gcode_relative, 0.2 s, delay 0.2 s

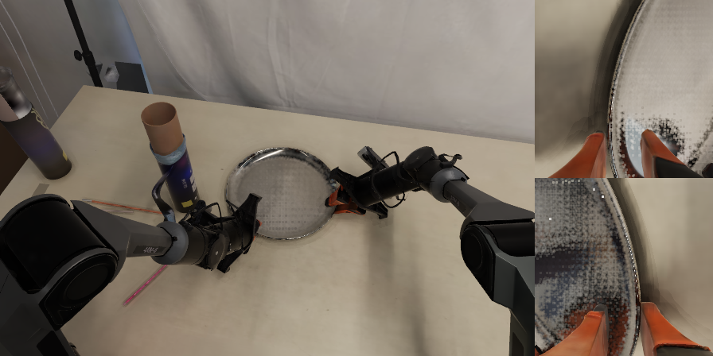R 446 -48 25, 2 64 -77, -7 -77 -64, 21. L 345 120 33, 61 -23 -76, 71 -27 65, 19. Camera -24 16 725, 59 11 -80, 19 -98 0

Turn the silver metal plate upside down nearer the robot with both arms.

T1 G91 G1 X3.7 Y0.5 Z-0.9 A0.0 B0.0 C0.0 S20.2
T2 G91 G1 X2.7 Y-0.9 Z-2.8 A0.0 B0.0 C0.0 S20.4
